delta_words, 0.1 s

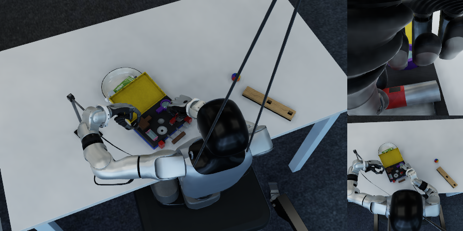R 5 1253 731, -38 86 -34, -69 -2 72, 7, tips -42 82 125, -38 103 125, -32 75 77, -47 78 73, -57 80 60. L -131 1148 641, 57 70 -42, 54 6 84, 22, tips 14 79 130, 12 114 130, 14 82 77, 29 84 75, 42 84 66. Camera 1305, 0 86 51, 100 0 0

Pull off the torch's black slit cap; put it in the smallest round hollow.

R right 1 down 1 away 1 tipaway 0 open 22t501494504i500510504l500500500 L close 22t500500500i500500500l500500500
